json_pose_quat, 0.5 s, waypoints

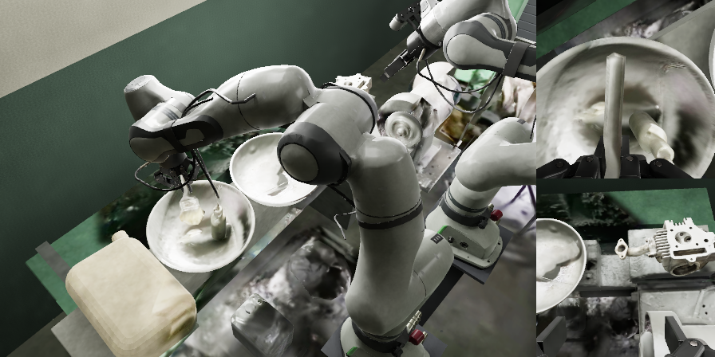R 346 -290 398, 48 0 -88, -1 -100 0, 88. L 609 289 185, -17 -7 -98, -47 -87 15, 15. Camera -53 671 1070, 44 -48 -76, -74 -67 0
{"right": {"position": [0.346, -0.290, 0.398], "rotation": [0.001, -0.969, 0.007, -0.248], "gripper": 0.088}, "left": {"position": [0.609, 0.289, 0.185], "rotation": [0.057, 0.964, -0.248, -0.075], "gripper": 0.015}}

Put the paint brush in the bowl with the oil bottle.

{"left": {"position": [0.595, 0.332, 0.088], "rotation": [0.051, 0.976, -0.192, -0.087], "gripper": 0.000}}
